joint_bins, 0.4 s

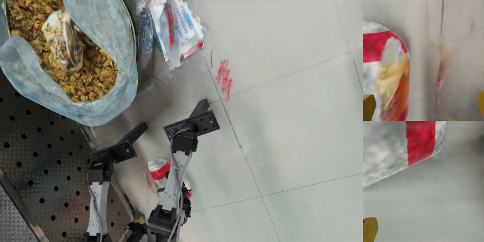R joints 151 132 58 -13 26 60, -258 33 247, 16 39 -90, 99 -3 16, 94. L joints 165 149 98 -38 -4 -16, -438 293 237, -3 -7 -100, -2 100 -7, 93. Camera 256 -500 1303, -22 33 -92, -40 -89 -23

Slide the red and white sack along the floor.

150 165 145 155 153 140 255 136 157 163 132 131 119 255
